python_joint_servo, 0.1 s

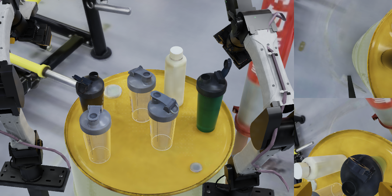R joints 18 69 94 -77 10 63, 267 -251 334, 62 3 -78, -57 -66 -48, 61. L joints 14 76 98 -84 7 12, 271 357 310, 47 0 -88, 0 -100 0, 94. Camera -702 -127 1043, 72 9 -69, 12 -99 0
right.servo_j([0.316, 1.211, 1.635, -1.340, 0.172, 1.100])
right.gripper.move(0.061)
left.servo_j([0.242, 1.331, 1.705, -1.468, 0.120, 0.214])
left.gripper.move(0.094)

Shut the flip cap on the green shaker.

right.servo_j([0.351, 1.244, 1.688, -1.362, 0.199, 1.252])
right.gripper.move(0.060)
